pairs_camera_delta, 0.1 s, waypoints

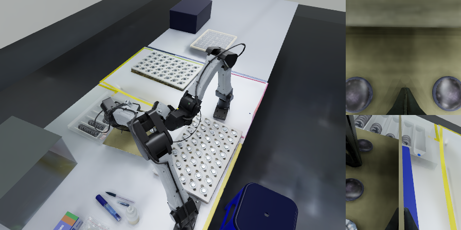R -80 8 1051, -78 -5 63, 33 -88 35, 3. L -188 51 1064, 21 14 97, 95 21 -24, 0. Camera 888, 0 -69 -73

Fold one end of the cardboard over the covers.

R: position x=-3 y=+15 z=-2 rotation rx=+21.8 ry=+3.7 rz=-6.4 grip=-3 | L: position x=+6 y=+28 z=+8 rotation rx=-4.0 ry=+0.6 rz=-1.0
